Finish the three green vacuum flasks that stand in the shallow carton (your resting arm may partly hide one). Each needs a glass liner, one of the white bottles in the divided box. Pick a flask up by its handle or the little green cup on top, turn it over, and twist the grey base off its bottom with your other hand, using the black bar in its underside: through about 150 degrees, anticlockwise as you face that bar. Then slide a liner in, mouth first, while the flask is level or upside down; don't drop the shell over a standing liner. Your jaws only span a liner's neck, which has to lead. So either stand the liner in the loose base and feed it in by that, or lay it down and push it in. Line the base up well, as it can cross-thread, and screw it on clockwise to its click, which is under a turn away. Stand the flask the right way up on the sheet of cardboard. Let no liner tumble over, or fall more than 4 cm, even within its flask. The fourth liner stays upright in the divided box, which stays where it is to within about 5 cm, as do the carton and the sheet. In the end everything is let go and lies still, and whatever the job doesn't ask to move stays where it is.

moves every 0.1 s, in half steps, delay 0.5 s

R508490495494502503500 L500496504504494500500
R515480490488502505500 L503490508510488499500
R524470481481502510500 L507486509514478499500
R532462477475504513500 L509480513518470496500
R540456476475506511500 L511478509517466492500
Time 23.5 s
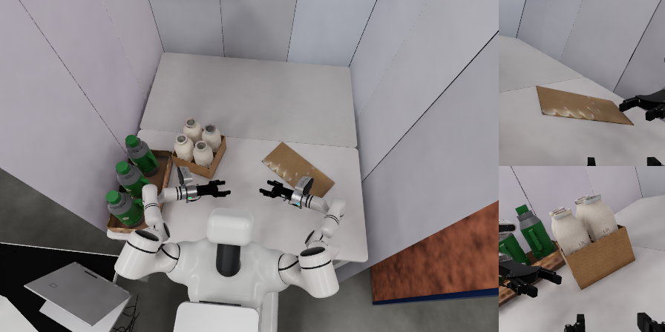C563 R525804382418534545556537574063e567753306 L484807381590533527539462416064e426756315

R540456474475506511500 L497480510515462490500
R540456476475504513500 L493480511511462491500
R538454476473504513500 L495480509509462489500
R540452478473506513500 L495482509505462489500
R538454478475506513500 L491486509499460488500
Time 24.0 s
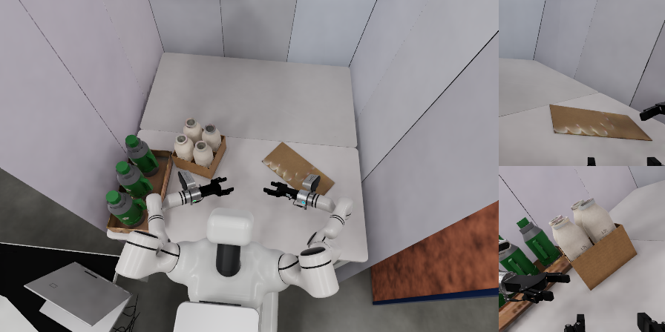C563 R530797378416534542554554564063e569753304 L487802384585527544551472419064e429760300

R532464481481504508500 L481490514491462495500
R525472485486502505500 L471498515484464500500
R513486493494502503500e519494490 L460498520481472510500
R506496499e515496490 L454500521473476515500
R506500501 L442494526477482526500
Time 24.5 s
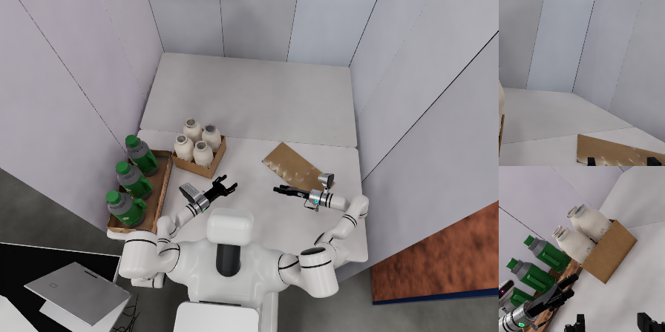C563 R539785372413533537548575544063e575751303 L488796386569515571572474436064e426760280

R504500502 L437488530477486530500e352440668
L429484535475488531500e408434660
L437476534477490528500
L445468534477488526500
L447464533478488524500
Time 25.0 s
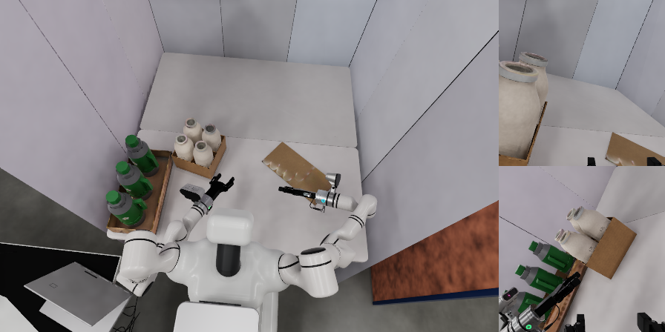C563 R542781370413533536546581537063e579749302 L482795390547531583587468462064e414756280

L470470523489494515500
L474476517491496511500
L471480515489494513500
L470474521491494513500
Re509496493 L481480514493496511500
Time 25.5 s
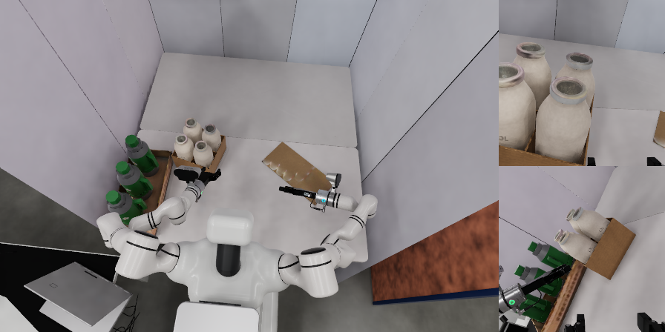C563 R543781370413533536546580537063e579749302 L466791397526559577597484480064e395742314

Re511496493 L479484512495496509500
R504498500 L485488510497496506500
L485490510497496506500
L491490507496498504500
L489490509496498504500
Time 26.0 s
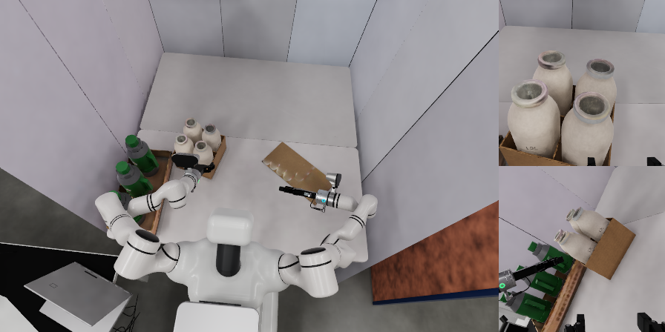C563 R542781370413533536546580537063e579749302 L459786402515568571599493486064e395733327

L487492507496498504500
L489490507498496504500
L492492505
L498496502
hold
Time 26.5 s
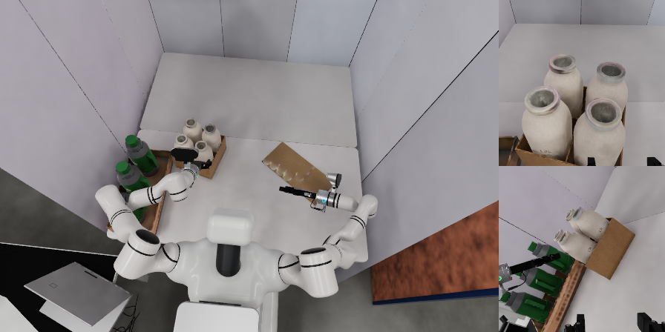C563 R543781369413533536546580537063e580749301 L455783403509572569599497489064e397729332

hold
hold
L500504518
L501508534
L505508552
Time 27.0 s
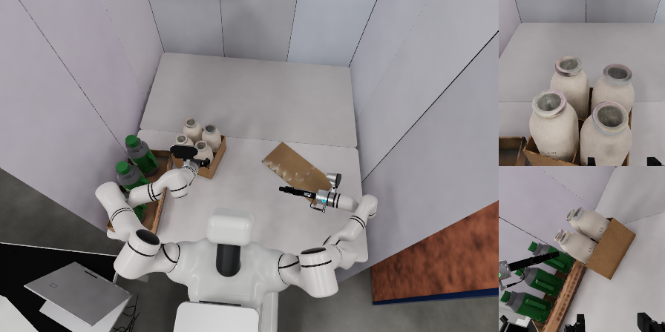C563 R543781370413533536546580537063e580749300 L453782404507573568600500491064e398727334

L508508559
L510504559
L511502553
L510502539
L509500529
L508500515500502500460
L507498505500502500460
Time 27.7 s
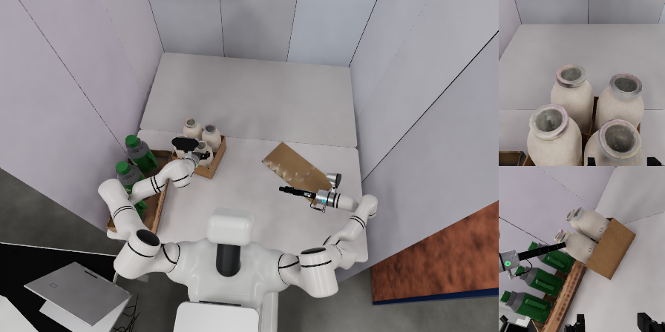C563 R543781370413533536546580537063e580749300 L453784415506573568600500492064e400726337

L504500500500500500460
L504500500500500500460
L504500500500502500460
hold
hold
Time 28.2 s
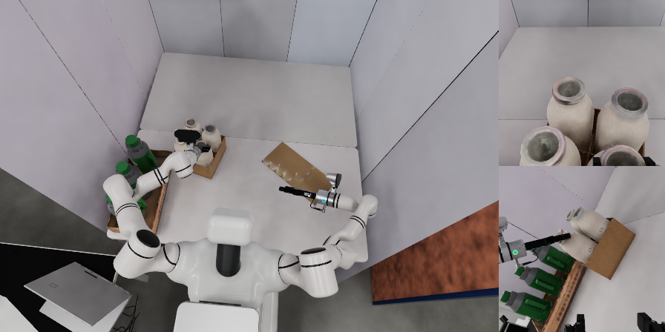C563 R543781370413533536546580537063e580749300 L454785423506573568600500491052e403724340

L502488500
L502476500
L500448502
L497424506
L497408508
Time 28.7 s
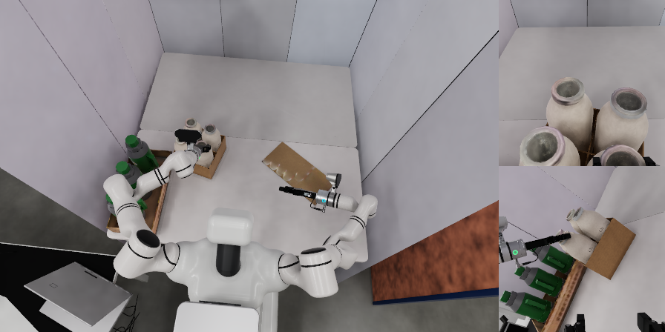C563 R543781370413533536546580537063e580749300 L454785423506573568600501491052e404724340

L497402506
L497398508
L497396508
L497414506
L497434506e507474509
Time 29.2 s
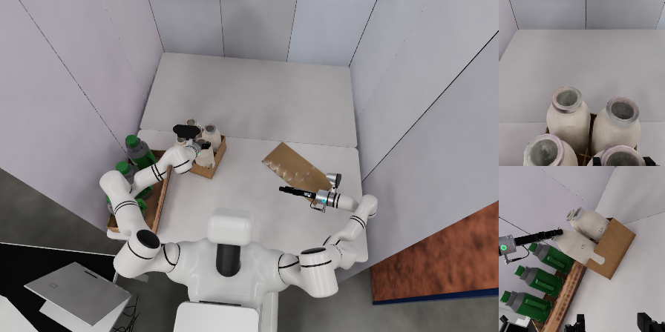C563 R543781370413533536546580537063e580749300 L455775422507574567600499491052e403718342

L496466504e507492505
L498488504
hold
L498496502
L498496502
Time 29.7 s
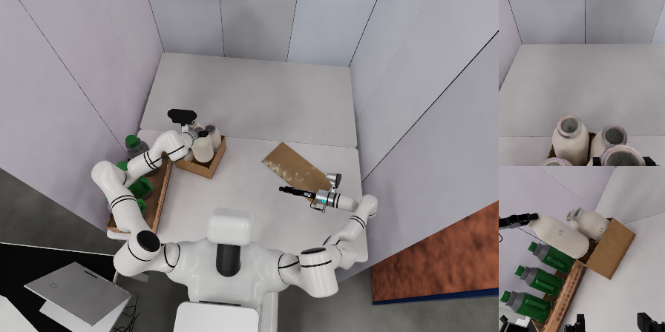C563 R543781370413533536546580537063e580749300 L455753423507574567600500490052e403706346

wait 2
L515496484496492498490
L529496467490486497490
L550494453487486495490
L551496447485482495490
L553496444486482497490
L553496442486482497490
L550498441486482497490
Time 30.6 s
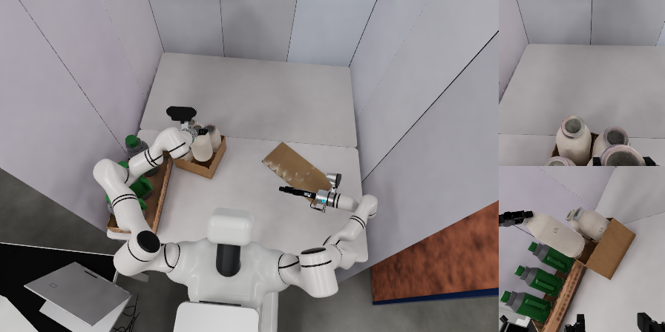C563 R543781370413533536546580537063e580749300 L455750421504575566600499495052e406705347

L548500441486482499490
L546502441488482499490
L546502437488480499490
L542504437488480499490e562470498
L544506439490480499490e558468494
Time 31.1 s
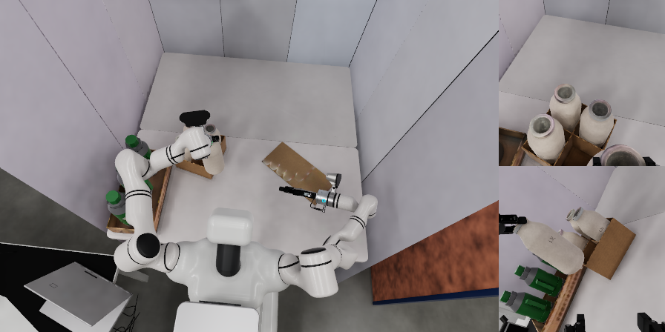C563 R543781370413533536546580537063e580749300 L467749408496582556599495514052e423700353

L544506441490480499490
L544508439490480499490
L526508459492490501490
L531512465492490499490e529476491
L540518458492482497490e539474486
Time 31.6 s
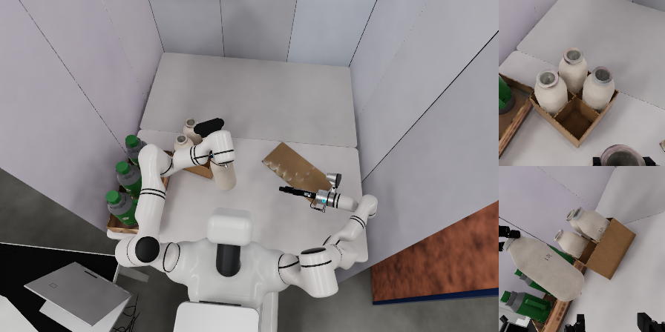C563 R543781370413533536546580537063e580749300 L478750392487588545594496535052e440696354

L555516452491482495490
L533512469494490499490
L535524472495490494490
L545534471495484490490e527502489
L557542466493486489490e533504485
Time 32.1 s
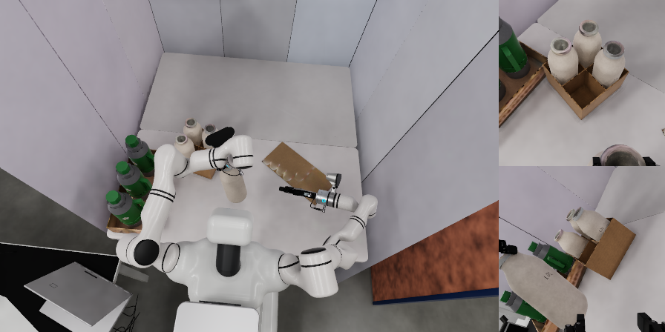C563 R543781370413533536546580537063e580749300 L487752381482592536587497550052e452692351

L534526478495492494490
L528534481497490494490
L534548478499484490490
L544560474499484486490
L522540482499490492490
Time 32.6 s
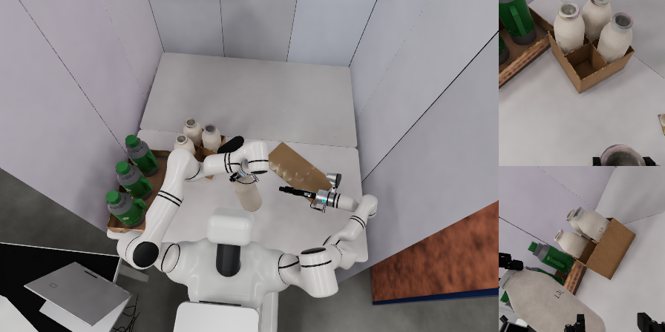C563 R543781370413533536546580537063e580749300 L498758373484594529578494562052e461692348

L520542482499490492490
L526554481501482488490
L532566475501482486490
L518546480499490492490
L511550485499492488490
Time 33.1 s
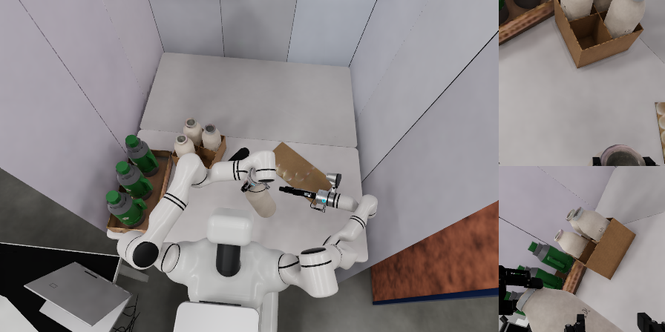C563 R543781370413533536546580537063e580749300 L508768368489596527570488571052e466697346

L511562487500488482490
L481564494496496478490
L454552505492502477490
L453530513495498486490e416526523
L453528515497496486490
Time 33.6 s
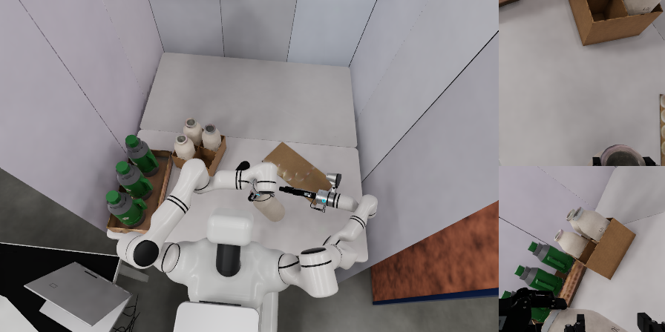C563 R543781370413533536546580537063e580749300 L514779364496596527558480579052e465705345

L451532513496500478490
L433538517494498481490
L435542517494498479490
L441546514494500477490
L439548514494498479490
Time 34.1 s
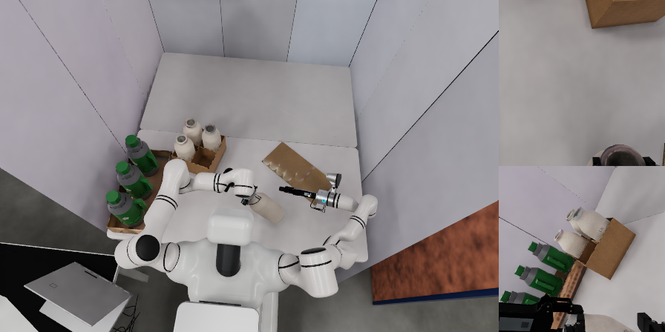C563 R543781370413533536546580537063e580749300 L509791364511596525553473580052e447716349

L445552512491496475490
L451556509491496469490
L458546504492494477490e429530437
L460550502491494475490
L462558502491498467490
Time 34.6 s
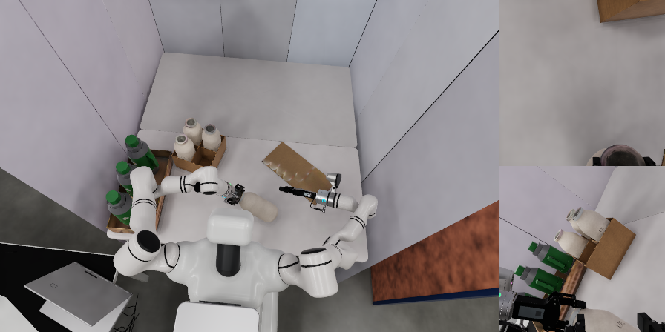C563 R543781370413533536546580537063e580749300 L496800368531593521549466580052e419725345

L468544501490492477490
L472544501490492477490
L478554502493500467490
L474566501486490465490
L487562491484492465490
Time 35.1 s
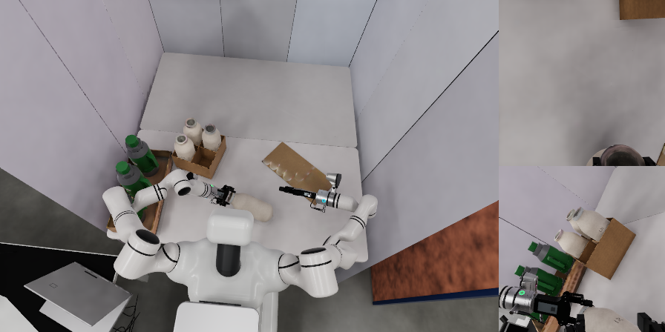C563 R543781370413533536546580537063e580749300 L488812370553583516542457580052e400733330

L499546486487494473490
L505532485490496481490
L509514491495500488490
L509502493495500494490
L508498495498500498514
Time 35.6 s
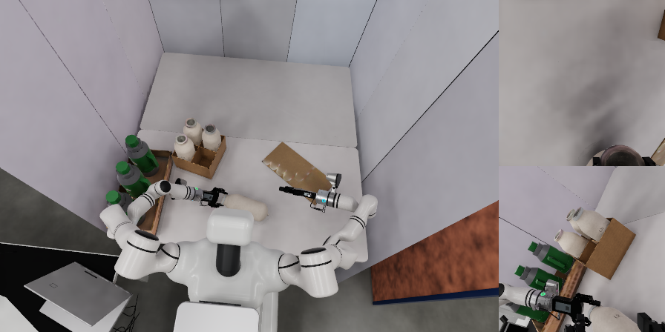C563 R543781370413533536546580537063e580749300 L480825373572568513531451582052e399742320

L506498495498500498513
L504498496498500498511
L502500496
L504498498
hold
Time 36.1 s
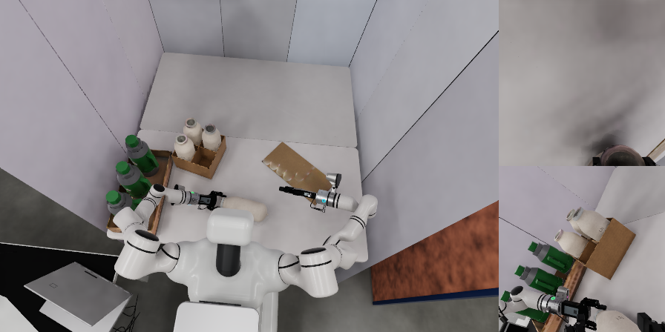C563 R543781370413533536546580537063e580749300 L479831372579561512524452584052e408748320

hold
L492494499
L484486498
L480462498
L479442496
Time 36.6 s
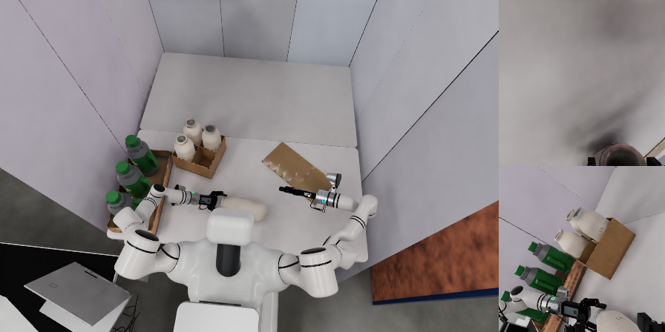C563 R543781370413533536546580537063e580749300 L480830371579560511524453585063e408748320

L482442502
L484456502
L490476501
L492496501e497502492
L494504501e503506494
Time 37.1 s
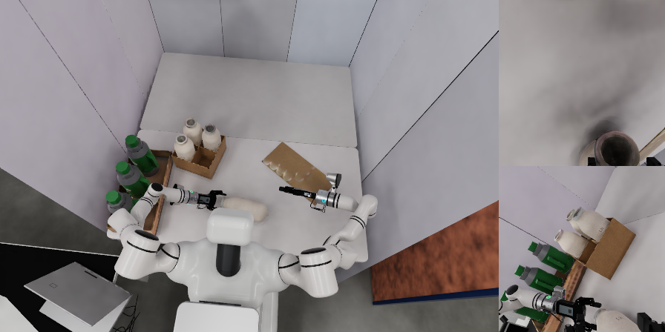C563 R543781370413533536546580537063e580749300 L479824371580559511523454586063e404746318

hold
hold
hold
hold
L482494502503500508500
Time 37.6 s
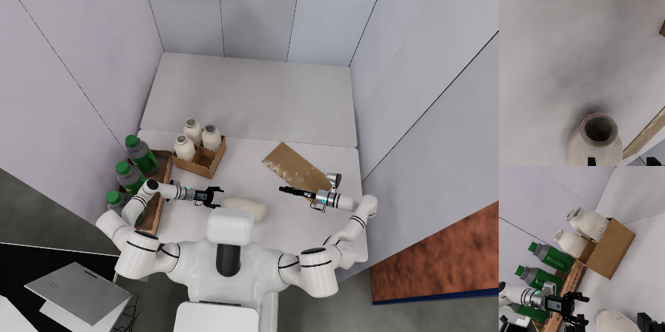C563 R543781370413533536546580537063e580749300 L477816371579560511524453585063e397743316

L466486501504500516500
L444478506507498527500
L430474505507498533500
L444478508508500523500
L445480510509498527500
L436476506507496533500
L433468517514500539500e473440515
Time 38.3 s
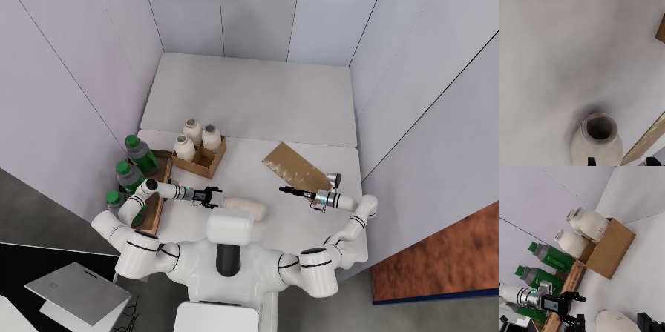C563 R543781370413533536546580537063e580749300 L473814370575565512526455585063e393740315

L436470523512498539500e484450520
L446476520510496537481
L450478523510494537481
L456484525510494537488
L459484528510494537500
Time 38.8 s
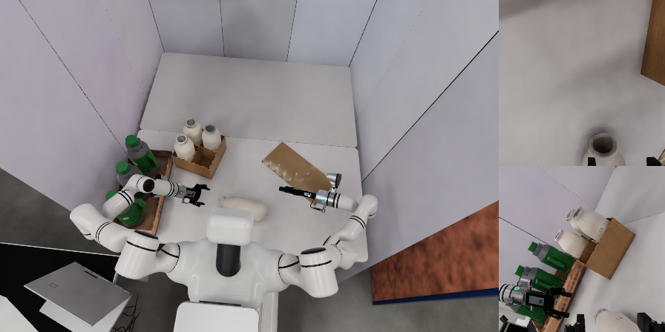C563 R543781370413533536546580537063e580749300 L458808371554582518534459585063e383726316

L464490526508494537500
L470492525506492536500
L474494525504492536500
L474496525504492536500
L478498520503492534500
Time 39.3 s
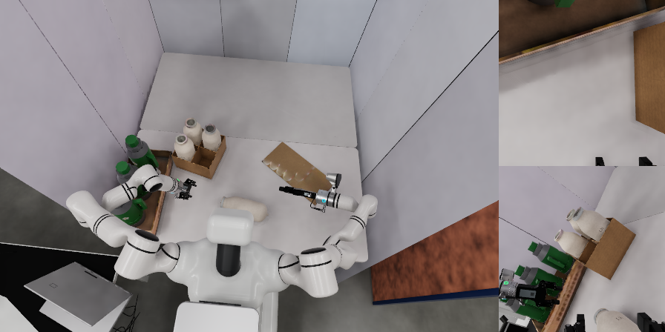C563 R543781370413533536546580537063e580749300 L444804376522594527540466585045e384718324

L476500517503490534500
L475498513504490536500
L477496508504492536500
L480496504501492534500
L478494500501490534500
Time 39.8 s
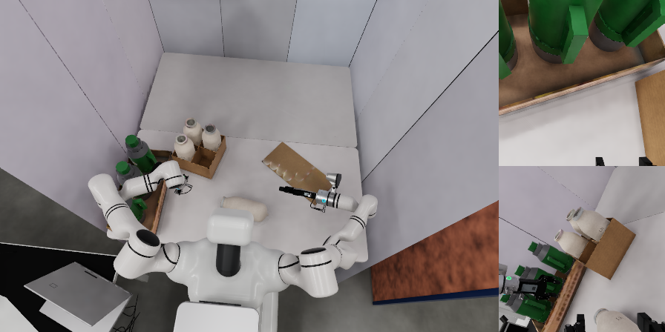C563 R543781370413533536546580537063e580749300 L434803381488595530540477589045e396717337

L478492496504492536500
L477490492504492536500
L479488488504492536500
L481486490503494534500
L491492493502498520500
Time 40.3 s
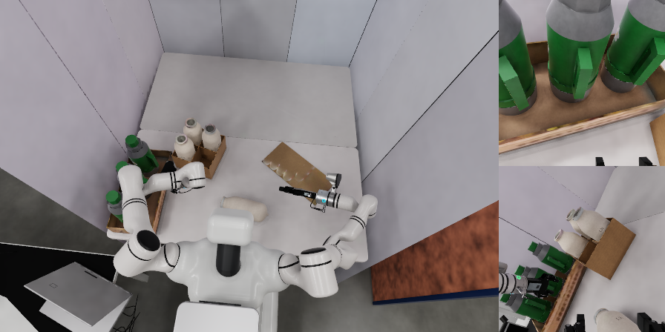C563 R543781370413533536546580537063e580749300 L425803383455585528536488593045e413721346

L493492495502498516500
L487490493502496518500
L493490493502496516500
L493492495501498514500
L496494496501500512500
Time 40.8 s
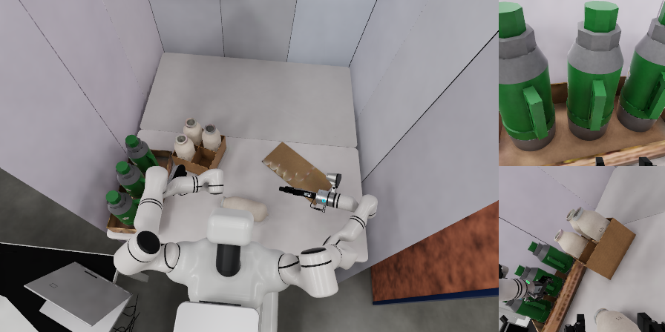C563 R543781370413533536546580537063e580749300 L418801380430566526531496595045e429726347

L496494496501498512500
L496492496503498512500
L495492494503498512500
L498496496501500506500
hold
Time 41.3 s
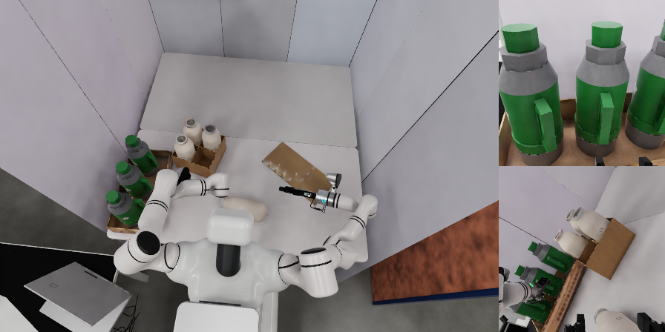C563 R543781370413533536546580537063e580749300 L414799378420556524528499596045e436729346

L500496502
L498496504
L498498502e506492503
L500498502
L504500504
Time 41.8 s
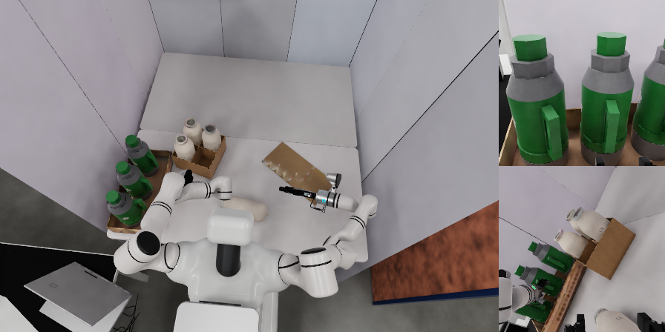C563 R543781370413533536546580537063e580749300 L413798377416549523526500596045e440731345

L502500502
hold
hold
hold
hold
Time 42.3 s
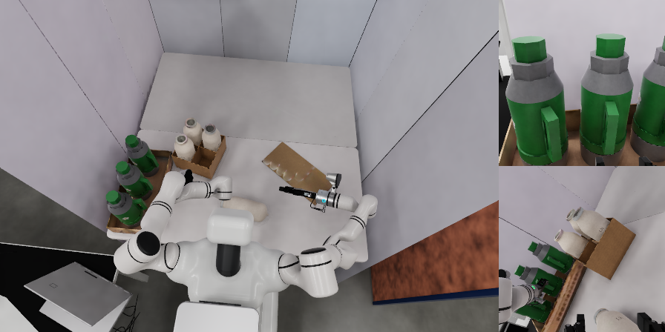C563 R543781370413533536546580537063e580749300 L413797377416549523527500596045e441730345

L486508503
L473514509
L451524511
L437530514500502502500
L457520508
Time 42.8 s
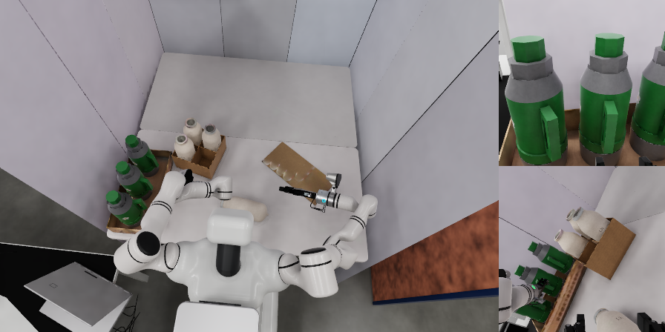C563 R543781370413533536546580537063e580749300 L413797377416549523527500596045e441729345

L464518506
L461522510e470522485
L453524509e468526481
L454526505
L466520503
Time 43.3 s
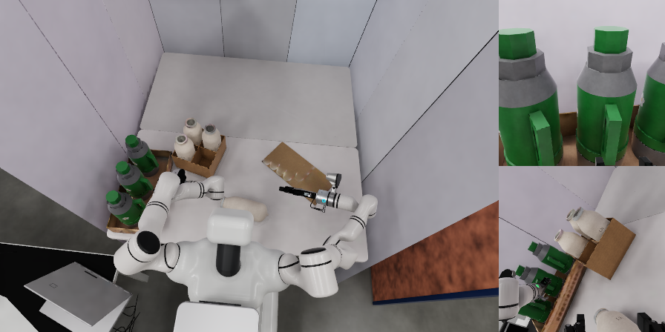C563 R543781370413533536546580537063e580749300 L404802380416549525528500596045e435731345

L472514503
L484508502500500500460
L494502499500500500460
L498500498500500500469
L498500498500500500485
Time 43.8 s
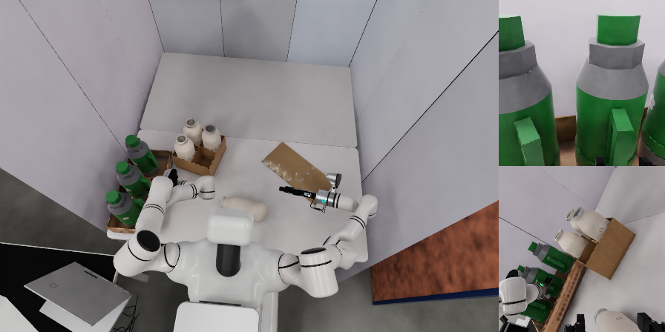C563 R543781370413533536546580537063e580749300 L395807383416549525528500596045e430735342

L498500498500500500485
L498500498498498502485
hold
Le495506494
R501494492496496502500 L502486500e484500498
